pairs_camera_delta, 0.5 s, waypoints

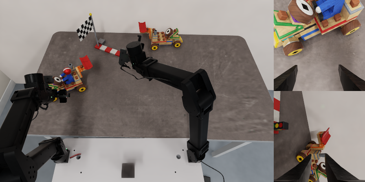R -6 -230 867, -8 -61 79, 19 -79 -59, 19. L -390 26 811, -7 0 100, 100 -2 7, 59. Camera 836, 1 -52 -86

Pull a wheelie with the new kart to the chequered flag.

R: position x=+120 y=+15 z=-13 rotation rx=-11.8 ry=-3.1 rz=+12.8 grip=-1 | L: position x=-17 y=+3 z=+18 rotation rx=+3.9 ry=-5.2 rz=-6.1 grip=+5
